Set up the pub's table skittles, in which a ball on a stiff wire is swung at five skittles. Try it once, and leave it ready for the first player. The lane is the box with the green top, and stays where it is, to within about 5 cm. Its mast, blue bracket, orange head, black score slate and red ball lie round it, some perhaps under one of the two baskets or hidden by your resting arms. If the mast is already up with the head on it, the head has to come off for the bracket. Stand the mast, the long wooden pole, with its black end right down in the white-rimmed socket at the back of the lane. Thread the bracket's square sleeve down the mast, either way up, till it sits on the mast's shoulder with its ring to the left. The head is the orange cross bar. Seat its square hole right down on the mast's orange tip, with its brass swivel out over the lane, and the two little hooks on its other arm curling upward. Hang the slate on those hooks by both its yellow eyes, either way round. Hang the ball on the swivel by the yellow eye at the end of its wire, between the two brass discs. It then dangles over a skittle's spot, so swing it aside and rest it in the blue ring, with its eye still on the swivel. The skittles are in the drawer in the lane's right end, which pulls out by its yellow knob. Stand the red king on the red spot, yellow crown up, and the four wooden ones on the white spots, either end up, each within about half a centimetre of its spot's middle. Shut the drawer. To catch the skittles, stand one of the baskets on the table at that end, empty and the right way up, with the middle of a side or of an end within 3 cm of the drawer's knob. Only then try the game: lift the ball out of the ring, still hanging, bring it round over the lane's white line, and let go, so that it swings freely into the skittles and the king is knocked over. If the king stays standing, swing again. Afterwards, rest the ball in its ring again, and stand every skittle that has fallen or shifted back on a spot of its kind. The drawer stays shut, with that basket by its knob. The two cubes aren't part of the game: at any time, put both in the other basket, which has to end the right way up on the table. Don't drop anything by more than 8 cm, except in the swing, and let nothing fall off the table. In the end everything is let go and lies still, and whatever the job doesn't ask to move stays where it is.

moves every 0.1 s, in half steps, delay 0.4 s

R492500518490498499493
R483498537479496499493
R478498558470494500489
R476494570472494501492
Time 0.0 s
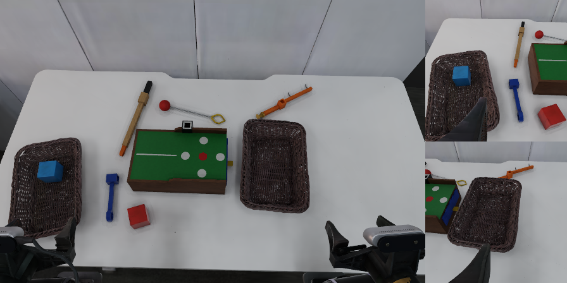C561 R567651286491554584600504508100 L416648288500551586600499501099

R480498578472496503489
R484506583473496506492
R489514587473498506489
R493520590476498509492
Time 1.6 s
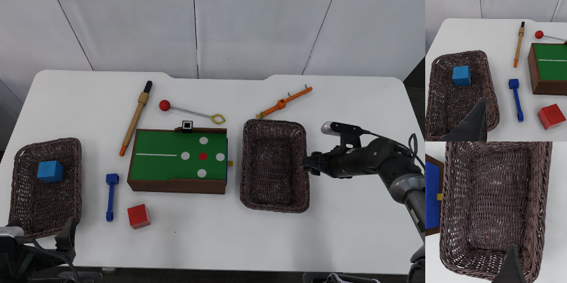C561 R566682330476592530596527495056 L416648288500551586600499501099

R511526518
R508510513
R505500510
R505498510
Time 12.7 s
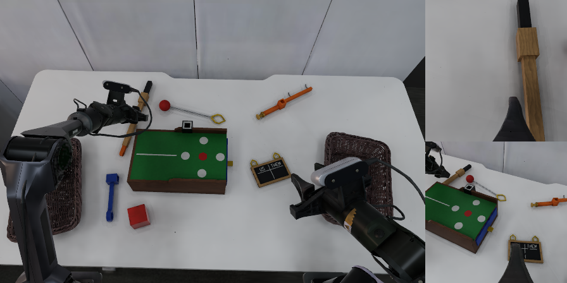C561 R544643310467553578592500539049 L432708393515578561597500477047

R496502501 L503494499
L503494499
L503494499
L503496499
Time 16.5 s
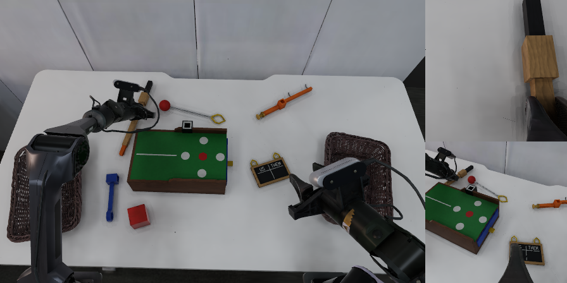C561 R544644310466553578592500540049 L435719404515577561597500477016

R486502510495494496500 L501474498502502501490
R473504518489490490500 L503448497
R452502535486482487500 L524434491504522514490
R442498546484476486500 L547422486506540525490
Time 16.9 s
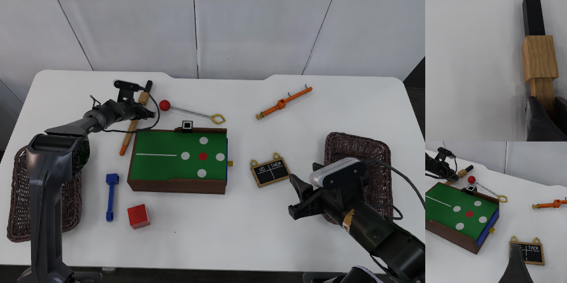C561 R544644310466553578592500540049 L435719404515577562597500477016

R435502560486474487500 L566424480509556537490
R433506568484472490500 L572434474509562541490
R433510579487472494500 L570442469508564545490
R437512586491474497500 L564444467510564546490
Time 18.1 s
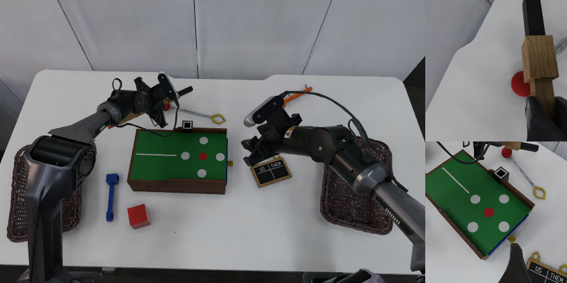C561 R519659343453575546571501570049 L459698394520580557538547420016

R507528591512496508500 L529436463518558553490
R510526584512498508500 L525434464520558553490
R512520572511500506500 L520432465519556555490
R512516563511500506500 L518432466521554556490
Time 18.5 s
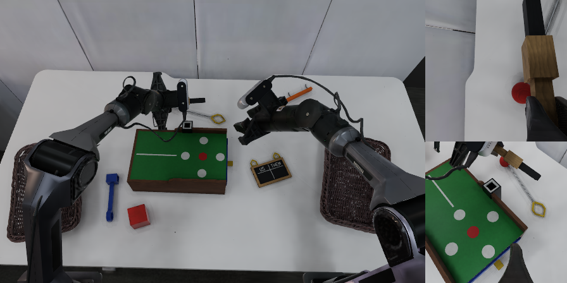C561 R518668360448573544567503574049 L467690389518580557496558419016

R512508551509500505500 L515430467521552556490
R513504542509500505500 L515426469523552556490
R509494529507502504500 L510422470525552557490
R504486518507500504500 L508420469524550559490
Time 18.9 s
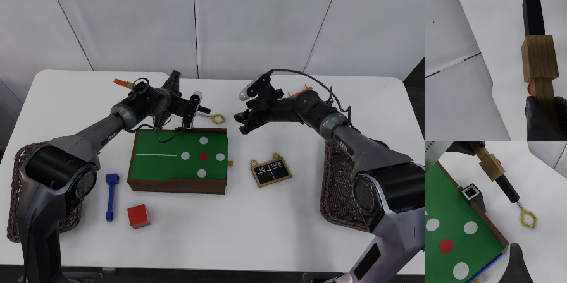C561 R519676371445570546566502575049 L472681384515579559454559433016

R502480511505502504500 L504430470526546560490
R502480511506502502500 L500442470526544561490
R503480510506502502500 L495464471524540559490
R503480510505502504500 L493482472521536556490
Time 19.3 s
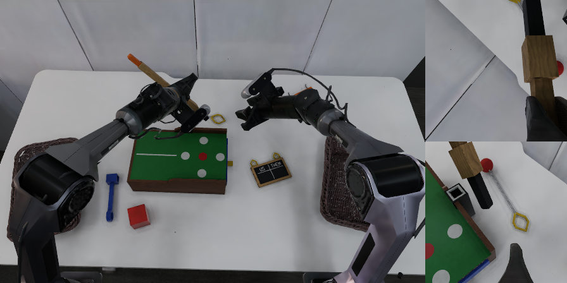C561 R520679375445569547566502576049 L476670380511575565421547460016

R502482507 L493492477520530547490
R502484507 L494494479518526540490
R501488503 L497490484515522530490
R500492500 L500486487513518523490
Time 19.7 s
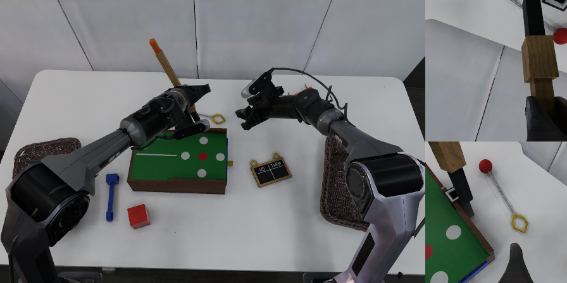C561 R520678376445568547566501575049 L478665375506569572403522487016

R499496497 L496486492510510514490
L493486496506504508490
L490486499
L490488499
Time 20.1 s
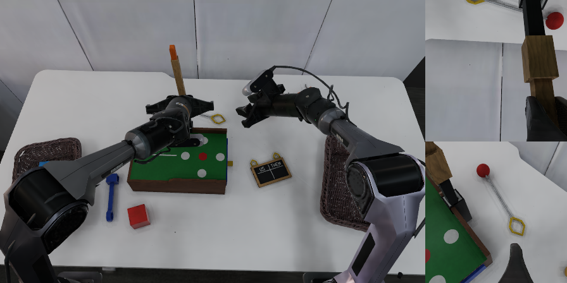C561 R521677377444567549566501575049 L479666372504564577400504502016

L490488499
L490486499
L490488499
L492492499
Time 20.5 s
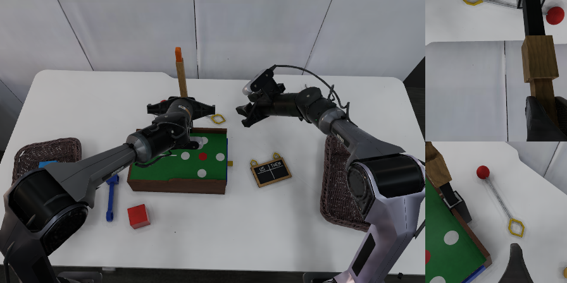C561 R521676377444567549566500575049 L479665372504563578400502504016

L494496500
L496498501
hold
hold
hold
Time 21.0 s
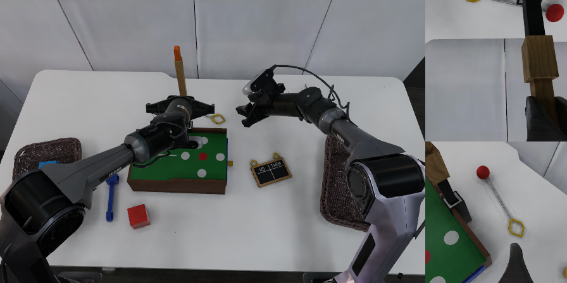C561 R521676377444567549566500575049 L479664372504562578400502504016

hold
hold
L499502504
L499506504502500501490
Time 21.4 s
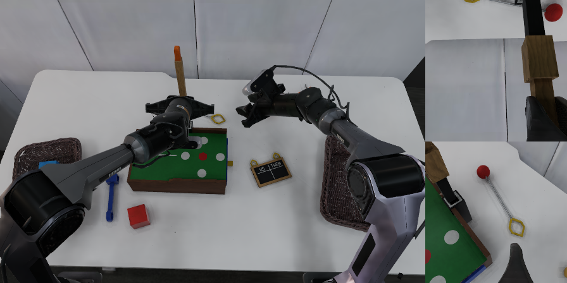C561 R521676376444567549566501575049 L479664372504562578400501504016

L501504504
L501506503
L502506501
L502508501
L502508501
L502508501
L502508501
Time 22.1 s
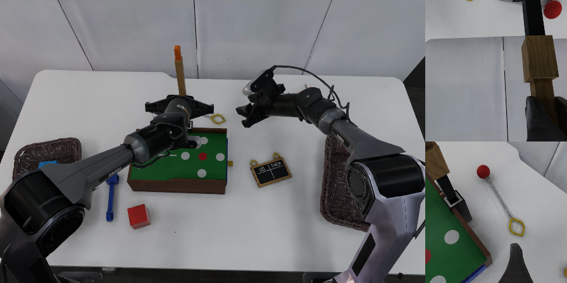C561 R521676376444567549566501575049 L479663372504561579400500505016

L500506500
L500506500
L500506500
L500504500
hold
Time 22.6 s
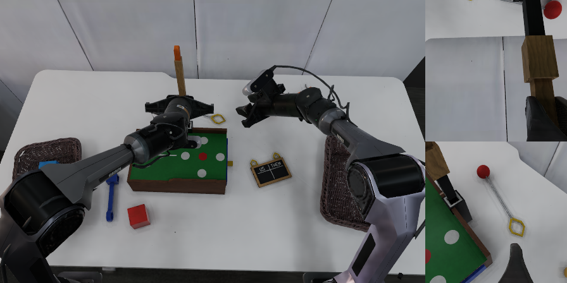C561 R521676376444567549566501575049 L478664372504561579400500504016

hold
hold
L502506501
L501512503
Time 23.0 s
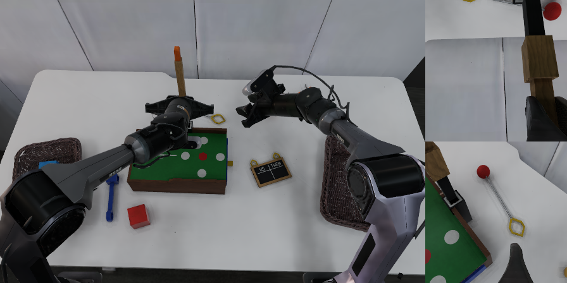C561 R521676376444567549566501575049 L478664372503562579400500504016

L501510503
L502512501
L502512501
L499512502
L499508502
L497504501
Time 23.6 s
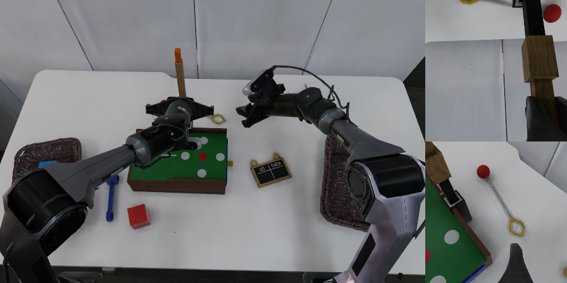C561 R521676376444567549566501575049 L478666372503562579400500504016

hold
hold
L497510501
L497518501
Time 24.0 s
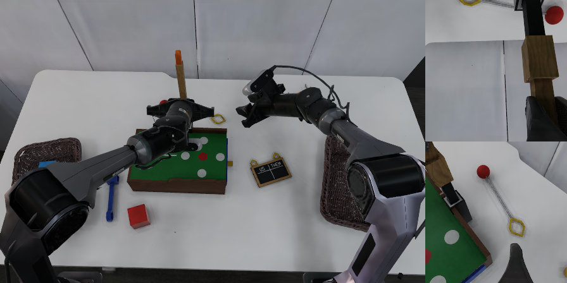C561 R521676376444567549566501575049 L479667372504562579400500504016

L497524501
L497526501
L499526502
L499524502
L500524500
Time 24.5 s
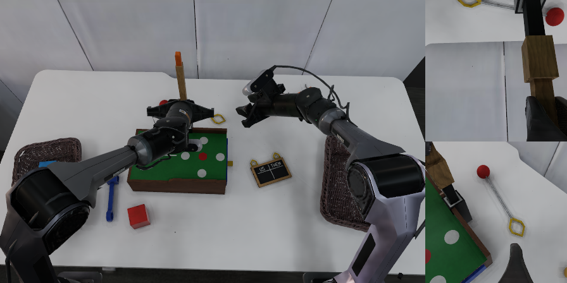C561 R521676376444567549566501575049 L479669372504562579400500505016

L500524500
L499524502
L499524502
L499524502
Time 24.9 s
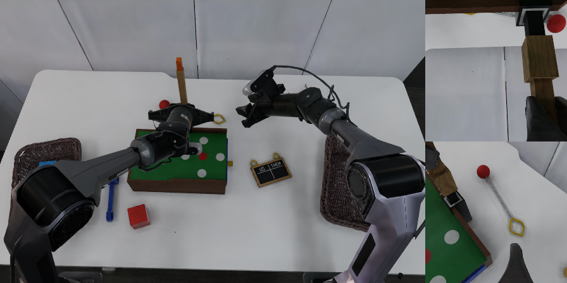C561 R521676376444567549566501575049 L479674372504562579400500505016

L499524502
L499516502
L499508502
L499504502
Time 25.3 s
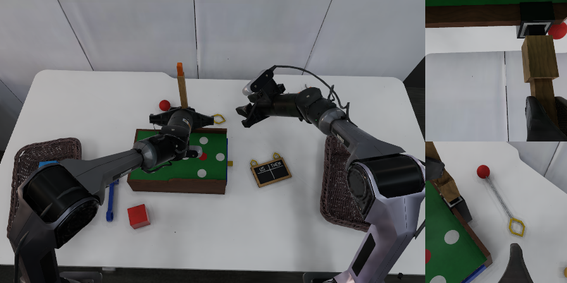C561 R521676376444567549566501575049 L479677372504562579400500505016

hold
L500504500500498500529
L500504500500498500529
L497504501500498500522
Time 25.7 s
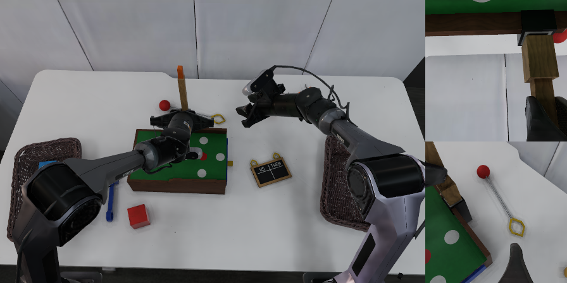C561 R521676376444567549566501575049 L479679372504562579400501505016

L498498499
hold
hold
hold
hold
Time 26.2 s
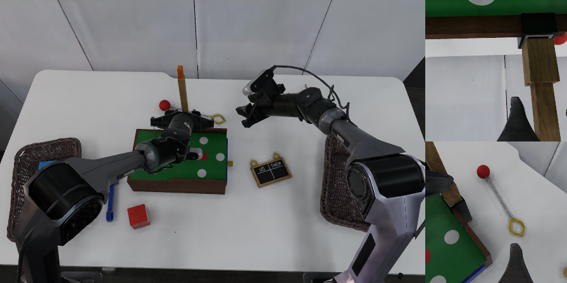C561 R521676376444567549566501575049 L479680372504562579400501505044

hold
hold
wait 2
L500484481
L501468460
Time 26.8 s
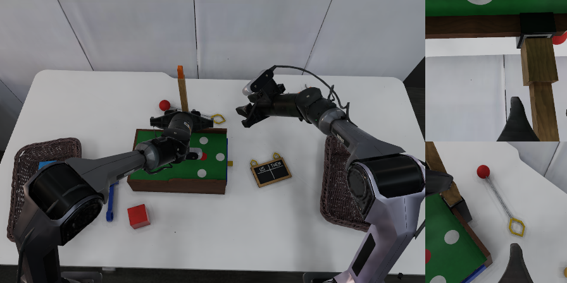C561 R521676376444567549566501575049 L478680372504562579400500504044

L479466442495490490500
L463474435492478480500
L436498445486462468500
L419518458482450460500
L415528463481444456500
L412532466481442456500
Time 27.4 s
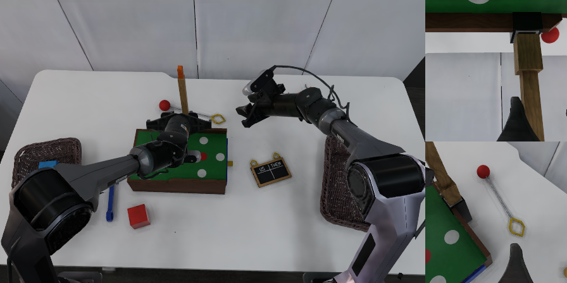C561 R521676376444567549566501575049 L475675365502563578400504499044

L418530462484440454500
L426530458484440454500
L431530455486440453500
L434528452488440454500
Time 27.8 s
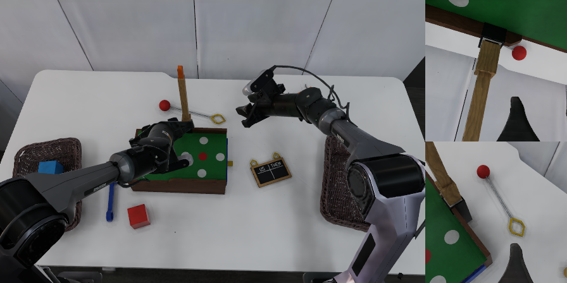C561 R521676376444567549566501575049 L461678358494570571408524469044

L436528451490438456496
L441528450491438457500
L444526447491436457500
L447526446493436458500
